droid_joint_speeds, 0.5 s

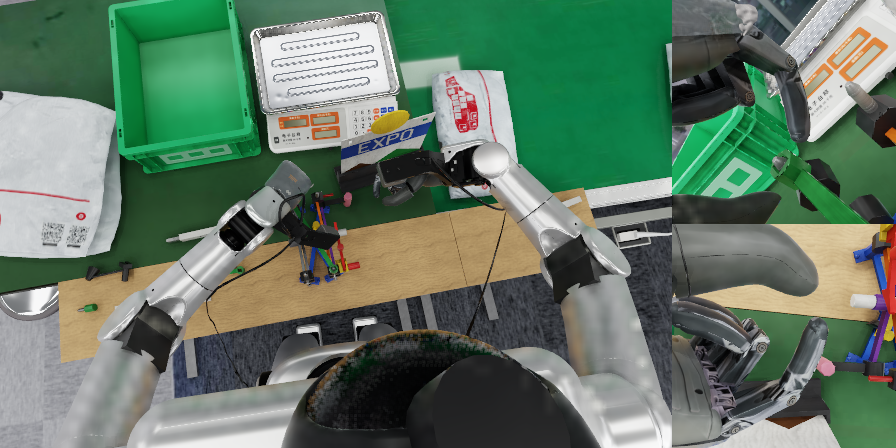R joints -49 -26 51 -71 -27 55 16, 376 -110 207, -70 55 -45, 69 38 -61, 18, tips 64 141 101, 66 140 131, 26 100 80, 23 99 84, 8 124 87. L joints -43 8 -56 -81 -67 -48 3, 411 72 136, 18 19 -97, -73 68 0, 32, tips 41 -130 116, 23 -140 147, -11 -109 87, -17 -111 85, -26 -133 88. Camera 155 10 1008, 22 -3 -98, -13 -99 0

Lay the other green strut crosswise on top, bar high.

[0.00, 0.00, 0.00, 0.00, 0.00, 0.00, 0.00, 0.79, 0.000, 0.000, 0.000, 0.000, 0.000, 0.000, 0.000, 0.000, 0.000, 0.000, 0.000, 0.000, 0.000, 0.000, 0.000, 0.50, 0.08, 0.48, -0.65, 0.15, -0.35, 0.52, 0.74, -0.001, -0.001, -0.002, 0.000, 0.000, 0.000, 0.000, 0.000, 0.000, 0.000, 0.000, 0.000, 0.000, 0.000, 0.000]
